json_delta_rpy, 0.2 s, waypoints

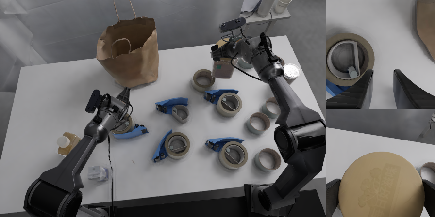R 522 -249 234, 65 2 -76, 11 -99 6, 92. L 372 178 153, 44 11 -89, 79 -52 33, 21. Camera 15 14 871, 42 1 -91, -11 -99 -6

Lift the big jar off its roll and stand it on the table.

{"right": {"position": {"x": 1.9, "y": -59.2, "z": -26.8}, "rotation": {"roll": 0.1, "pitch": 0.6, "yaw": -5.0}, "grip": 0.73}, "left": {"grip": 0.19}}
